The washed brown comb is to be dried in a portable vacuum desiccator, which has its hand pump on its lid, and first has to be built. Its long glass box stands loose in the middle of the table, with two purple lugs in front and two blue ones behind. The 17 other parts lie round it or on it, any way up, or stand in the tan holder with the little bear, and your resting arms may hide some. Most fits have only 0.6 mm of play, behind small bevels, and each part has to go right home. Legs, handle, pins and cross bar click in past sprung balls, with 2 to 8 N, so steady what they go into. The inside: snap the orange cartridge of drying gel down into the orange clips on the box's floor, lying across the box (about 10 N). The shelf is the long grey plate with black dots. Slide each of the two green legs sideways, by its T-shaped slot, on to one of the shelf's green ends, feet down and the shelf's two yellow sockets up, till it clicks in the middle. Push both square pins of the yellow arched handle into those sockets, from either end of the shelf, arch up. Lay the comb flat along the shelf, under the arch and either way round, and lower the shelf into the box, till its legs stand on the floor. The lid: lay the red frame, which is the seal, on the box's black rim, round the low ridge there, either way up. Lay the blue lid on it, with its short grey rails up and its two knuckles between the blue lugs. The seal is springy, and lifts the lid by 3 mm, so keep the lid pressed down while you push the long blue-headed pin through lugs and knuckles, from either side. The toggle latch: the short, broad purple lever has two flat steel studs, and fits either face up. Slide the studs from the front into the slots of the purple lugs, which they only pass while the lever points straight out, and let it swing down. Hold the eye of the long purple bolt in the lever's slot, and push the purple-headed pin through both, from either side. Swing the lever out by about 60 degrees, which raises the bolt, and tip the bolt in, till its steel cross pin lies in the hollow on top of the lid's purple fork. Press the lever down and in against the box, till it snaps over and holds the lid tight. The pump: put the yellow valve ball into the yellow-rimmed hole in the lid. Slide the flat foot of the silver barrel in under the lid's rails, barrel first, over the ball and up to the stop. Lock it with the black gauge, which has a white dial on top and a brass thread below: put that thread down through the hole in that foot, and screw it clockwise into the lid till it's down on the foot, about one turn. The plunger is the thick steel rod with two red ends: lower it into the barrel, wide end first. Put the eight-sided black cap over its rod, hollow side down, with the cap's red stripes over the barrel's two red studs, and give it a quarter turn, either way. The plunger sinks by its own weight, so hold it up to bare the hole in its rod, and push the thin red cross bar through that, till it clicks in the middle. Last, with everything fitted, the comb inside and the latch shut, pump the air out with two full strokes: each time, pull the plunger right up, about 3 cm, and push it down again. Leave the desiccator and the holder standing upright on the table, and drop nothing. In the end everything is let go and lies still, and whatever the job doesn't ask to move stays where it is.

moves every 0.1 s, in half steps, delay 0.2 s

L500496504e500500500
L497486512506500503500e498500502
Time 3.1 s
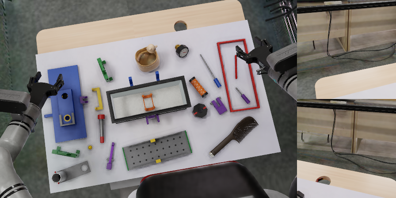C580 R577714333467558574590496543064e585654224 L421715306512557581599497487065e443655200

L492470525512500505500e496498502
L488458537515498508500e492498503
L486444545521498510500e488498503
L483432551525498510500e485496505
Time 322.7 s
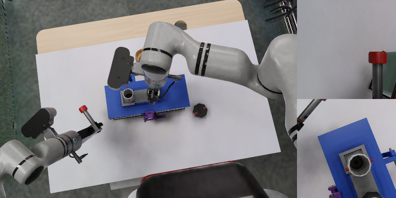C580 R502704292500600500519500598050e552612280 L459719265531590530569457558013e403627202

L496422524498432460490e519504426
L497422526496436453490e518502433
L502424524495440447490
L499422526496448439490
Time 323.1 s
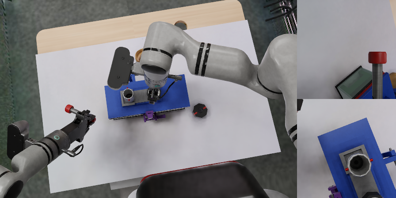C580 R502704292500600500519500598050e552612280 L458702272537580548517444581013e404625187

L499424526500456434490
L492428525501460428490
L496430524503466424490
L501430526506470418490
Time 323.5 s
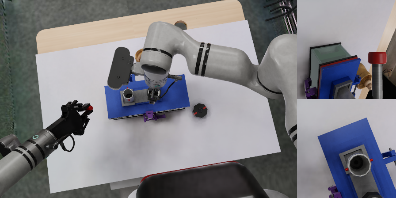C580 R502704292500600500519500598050e552612280 L458686277550561562464450579013e407623177

L506430525510476417490
L515432528512478417490
L525438529514478417490
L568482527509486445490
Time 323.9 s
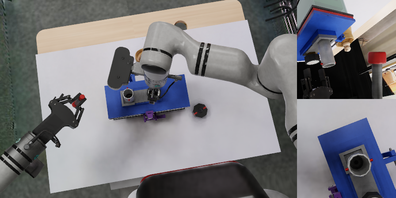C580 R502704292500600500519500598050e552612280 L457673282561525575428479566013e420634173

L604522526504494474490
L620544522503500490490
L614552523
L569528515
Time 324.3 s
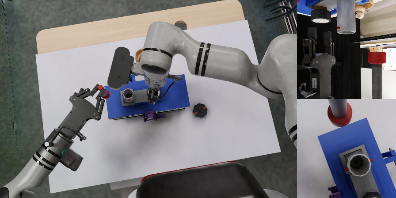C580 R502704292500600500519500598050e552612280 L472673287559501581419500559013e435646176

L524500506
hold
hold
hold
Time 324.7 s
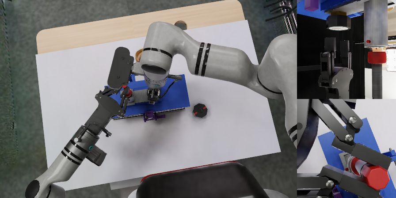C580 R502704292500600500519500598050e552612280 L483678290559500581419501559013e444650179

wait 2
L502502500
L502508500
L502510498
L502510500e486498503
L502506500e482496502
L500506498
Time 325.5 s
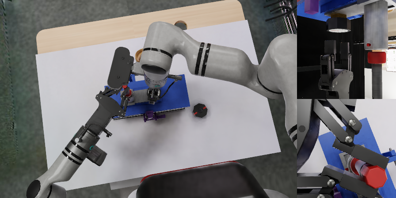C580 R502704292500600500519500598050e552612280 L484679290558500581419500558013e444650179

L500506498
L502510498
L502510498
L502510500e487498505
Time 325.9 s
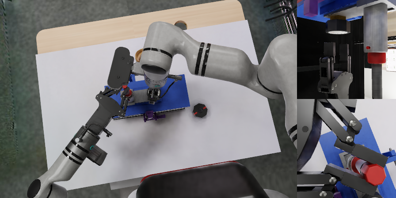C580 R502704292500600500519500598050e552612280 L484680290559500581419501559013e442650180

L500510500e483498506
L500512500
L500510500
L500510500
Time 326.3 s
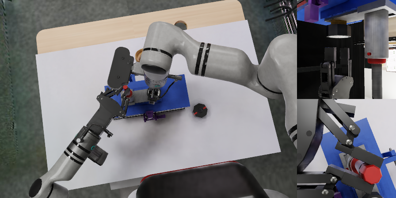C580 R502704292500600500519500598050e552612280 L484682290559500581419501559013e440650181

L500510500
L500512500
L500508500
L500508500e485498505
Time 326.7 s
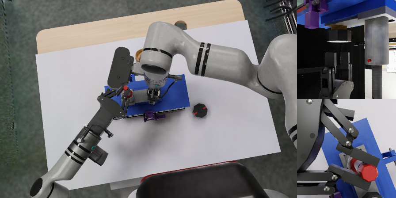C580 R502704292500600500519500598050e552612280 L484684289559500581419501559013e440651182

L500510500e485498507
L500514500
L502510500
L502510500
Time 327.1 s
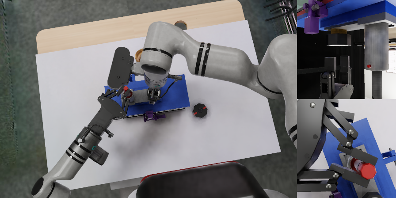C580 R502704292500600500519500598050e552612280 L484686290559500581419501559013e439651184

L500508500
L500510500
L500508500
L500508500e487498507
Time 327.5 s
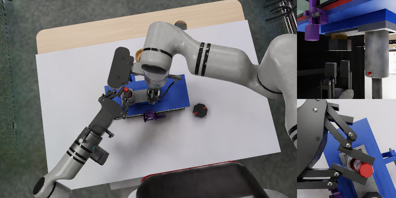C580 R502704292500600500519500598050e552612280 L484688289559500581419501559013e439651185

L500510500e485498509
L500512500
L502508500
L502510500
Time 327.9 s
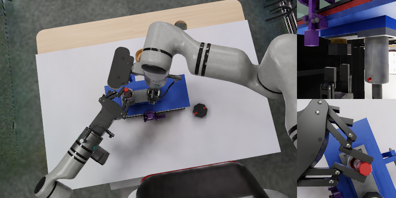C580 R502704292500600500519500598050e552612280 L484690290559500581419501559013e438651187

L500510500
L500510500
L502508500
L502508500
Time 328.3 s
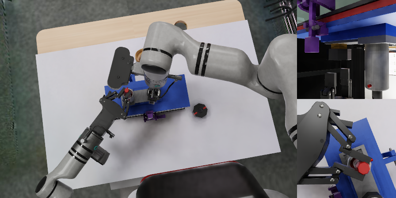C580 R502704292500600500519500598050e552612280 L484693289559500581419501559013e438652189

L500508500
L500506500
L502506500
L502508500
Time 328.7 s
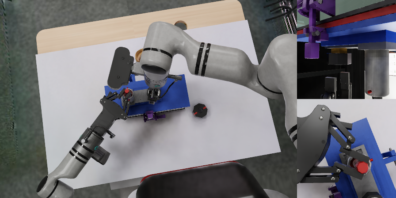C580 R502704292500600500519500598050e552612280 L484694289559500581419501559013e439652191

hold
hold
hold
hold
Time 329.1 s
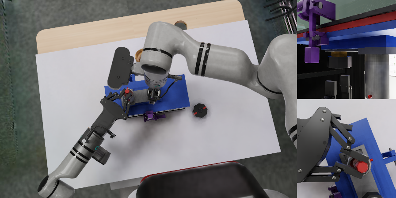C580 R502704292500600500519500598050e553613280 L484696289559500581419501559013e439653192

R545522492502502504511 L498498498500500500514
R588544482503502510511 L498498496500500500508
R616556483501504510507 L498500496500500502505
R612552483503506510500 L498504498
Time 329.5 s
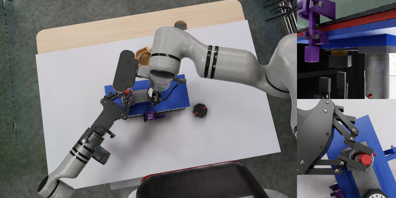C580 R507707290497600501519500598057e560615280 L484695289559500581419501559018e439653192

R610552483503506510500 L484506474
R610554481501504512500 L469504451
R612554481503504510500 L466512459513514527500
R613552477503506510500 L476514480529530553500
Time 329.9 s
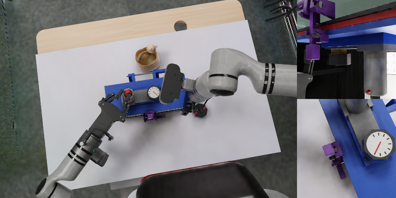C580 R529718286488599503521500598061e588621275 L482695286558500581419500558020e438652191

R611552477503506510500 L478514498538538566500
R615554477501506510500 L482516502541542572500
R570532485499504506500 L482518504543544574500
R527510495 L481518506543542576500
